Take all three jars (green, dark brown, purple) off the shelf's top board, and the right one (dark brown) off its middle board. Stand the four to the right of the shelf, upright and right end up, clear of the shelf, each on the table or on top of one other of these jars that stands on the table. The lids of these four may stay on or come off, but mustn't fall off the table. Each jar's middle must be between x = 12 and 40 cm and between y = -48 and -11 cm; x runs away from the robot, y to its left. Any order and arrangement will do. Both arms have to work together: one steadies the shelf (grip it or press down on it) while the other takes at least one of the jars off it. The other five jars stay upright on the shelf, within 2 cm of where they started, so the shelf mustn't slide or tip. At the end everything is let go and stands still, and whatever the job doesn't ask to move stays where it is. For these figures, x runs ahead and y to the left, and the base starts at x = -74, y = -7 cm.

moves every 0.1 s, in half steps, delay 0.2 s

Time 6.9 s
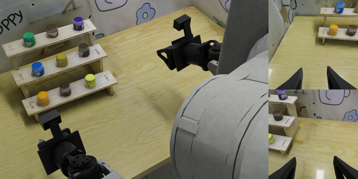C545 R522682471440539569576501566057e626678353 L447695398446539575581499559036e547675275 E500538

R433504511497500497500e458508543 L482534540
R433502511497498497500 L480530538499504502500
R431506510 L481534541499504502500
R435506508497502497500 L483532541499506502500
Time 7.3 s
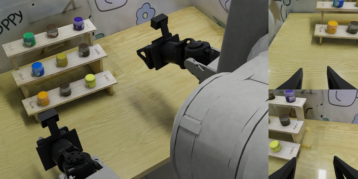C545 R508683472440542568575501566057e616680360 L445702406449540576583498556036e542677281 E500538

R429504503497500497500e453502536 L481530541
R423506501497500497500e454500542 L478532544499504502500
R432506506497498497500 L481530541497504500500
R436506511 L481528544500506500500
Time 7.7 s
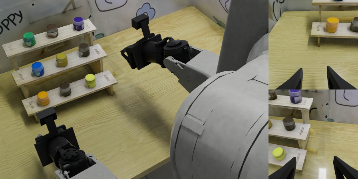C545 R495685473441545568576500565057e607680365 L441709414451540577584499554036e536679287 E500538

R431508510497500497500 L478530544500506500500
R432508506e455494541 L478528542
R438502508497500497500e466494547 L482520537499504502500
R453504515 L486514532
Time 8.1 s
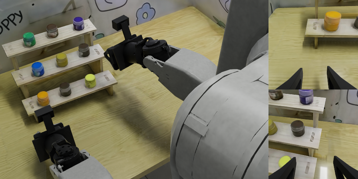C545 R483688475443548567576500565057e598679371 L438717422454542578586499551036e530680294 E500538

R468506522 L488512527
R474504515 L489510519500502500500
R476504506498500499500e491496532 L493508518
R483498504e503498534 L495502512
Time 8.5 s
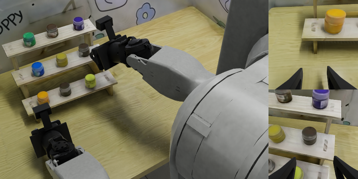C545 R474690477443550565575500566057e592678378 L435720427455542579587500550036e526680299 E500538

R487496510 L497500510
R491500513 L497502510
R491504513 L497506510
R487502512e499496528 L495504512500502500500
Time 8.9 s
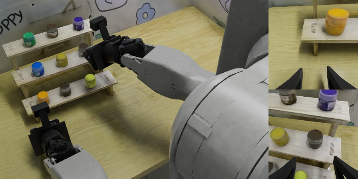C545 R470690477443550565575500566057e591678382 L434721429455542579587500549036e524680301 E500538

R487500512e501496533 L495504512
R494496516 L497500510
R498496509 L499498507
hold
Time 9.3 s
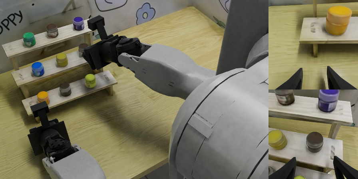C545 R468691479443551565575500566057e590677386 L433722431456542579587500549036e523680303 E500538

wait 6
R484510513 L494504513
R473516522 L489506522
R471516525 L485504527
R473508519 L489500525
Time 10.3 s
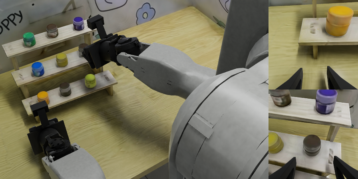C545 R467693482444550566576499565057e589677388 L432723432456542579587500548036e522680304 E500538

R480506514e491492529 L492500519
R485506511e497494529 L496504515
R490506512 L494504513
R496510515 L494504513
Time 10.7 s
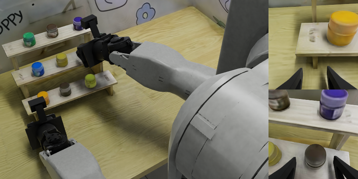C545 R462695484443550565575501566057e585675392 L430724436456542579588500548036e519680309 E500538

R494508513 L493502515
R492506512 L493502515
R492506512 L494502513
R496502507e501496517 L498500509
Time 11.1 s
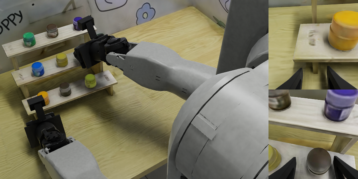C545 R460697486443550565575500566057e584674395 L429725439456542579588500548036e518679311 E500538

Re507498514
R503498505
hold
hold
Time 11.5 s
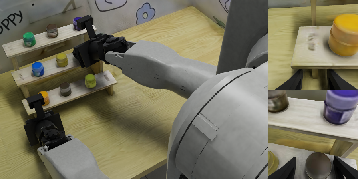C545 R459697488443550565575500566057e583674397 L428725440456542579588500548036e517679313 E500538

hold
R500500500500500500460 L500502500497498500465
R500500500500500500460 L500502500497498500465
R500500500500500500460 L502500501500500500480
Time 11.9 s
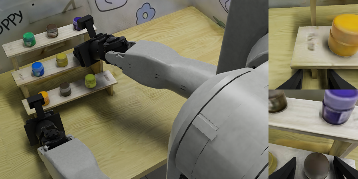C545 R460697488443550565576500566050e584674397 L428725440456542579587500549028e517679313 E500538

R500500500500500500467 L500500500500500500494
R500500500500500500467 L498500499500500500494
R500500500500500500467 L500500500500500500494
R503490500
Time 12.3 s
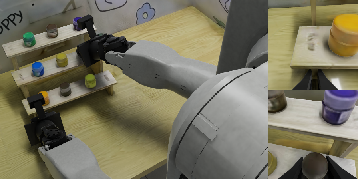C545 R460697488443550565576500566034e584674397 L428725440455542579587501549008e517679313 E500538

R504480498
R505480497
R504484495
R504488495
R505488497
R507488495e512500510
